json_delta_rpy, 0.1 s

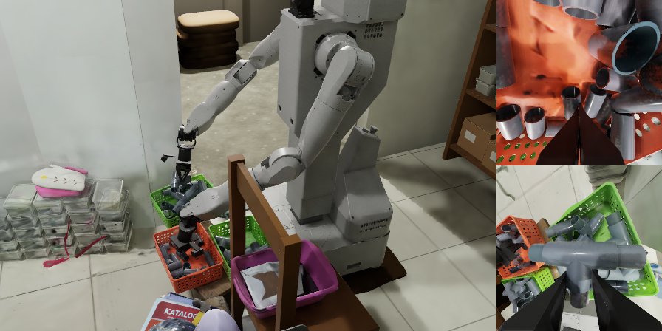R 533 -235 187, 24 24 -94, -25 -92 -30, 38. L 616 86 40, 21 -7 -98, 89 41 17, 0. Base. Camera 788 1457 1411, -27 -78 -56, -95 32 0

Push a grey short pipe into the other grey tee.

{"right": {"grip": 0.00}, "left": {"position": {"x": -1.1, "y": -2.8, "z": 3.0}, "rotation": {"roll": -0.4, "pitch": 0.0, "yaw": -0.1}}}
